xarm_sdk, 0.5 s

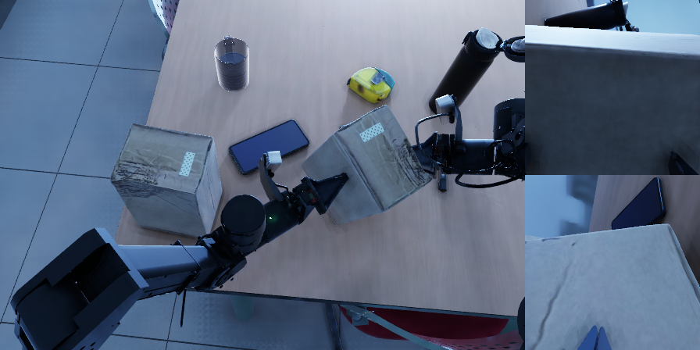R 486 -185 152, 13 91 -40, 19 -42 -89, 0. L 413 -72 149, 66 -75 1, -23 -19 96, 87. Camera 100 9 758, 46 6 -89, 15 -99 1
right.set_servo_cartesian([486.5, -184.9, 152.3, -114.1, -13.3, -2.1])
right.set_gripper_position(0)
left.set_servo_cartesian([413.3, -72.1, 148.9, 89.3, -17.0, 41.6])
left.set_gripper_position(850)

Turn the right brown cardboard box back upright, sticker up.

right.set_servo_cartesian([481.7, -165.7, 128.3, -110.4, -11.2, -0.6])
left.set_servo_cartesian([414.8, -75.5, 121.0, 89.0, -0.2, 40.0])
